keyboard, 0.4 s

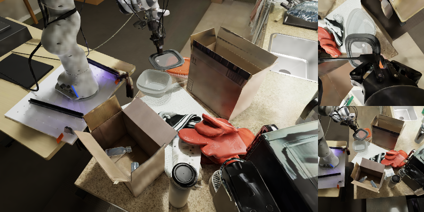R 5 689 978, 20 90 -40, -35 44 82, 22. Camera 845, 0 77 64, 100 0 0

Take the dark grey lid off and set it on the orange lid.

> d19 f9 w18 q17 x22
